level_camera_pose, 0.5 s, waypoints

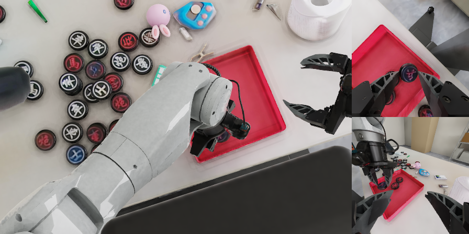R 233 948 213, -81 47 34, 38 0 92, 78. L 87 1032 137, 23 97 -11, -45 0 -90, 42. Camera 1075, 0 99 16, 100 0 0
R558737303419547534538500592078 L522758284523597489455500410042

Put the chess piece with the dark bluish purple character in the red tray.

R558737303418547533537499593078 L527764285523597488455500410032
